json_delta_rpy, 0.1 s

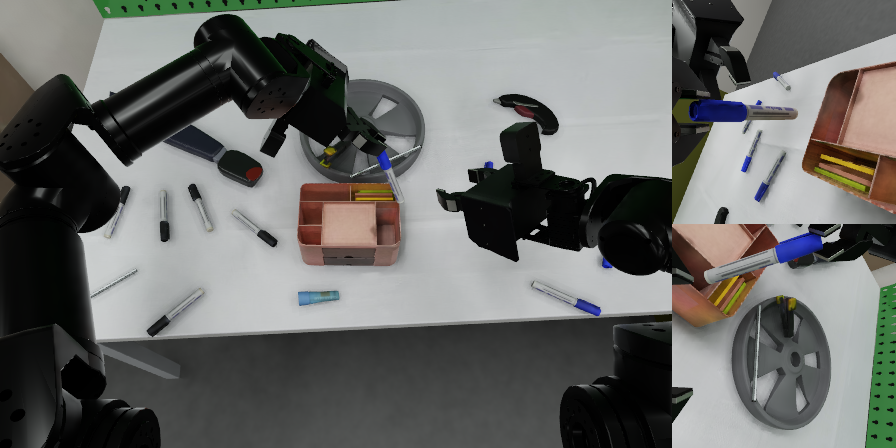R 412 -193 181, 60 55 -58, 58 -80 -16, 73. L 461 -56 247, -25 -78 -58, 93 -4 -36, 18. Camera -1 -1 857, 46 2 -89, -3 -100 -4

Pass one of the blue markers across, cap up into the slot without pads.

{"right": {"position": {"x": 6.2, "y": -10.5, "z": -9.0}, "rotation": {"roll": -1.5, "pitch": 4.3, "yaw": -5.2}, "grip": 0.69}, "left": {"position": {"x": -0.5, "y": 16.1, "z": 0.8}, "rotation": {"roll": 4.0, "pitch": -4.0, "yaw": -1.1}, "grip": 0.01}}
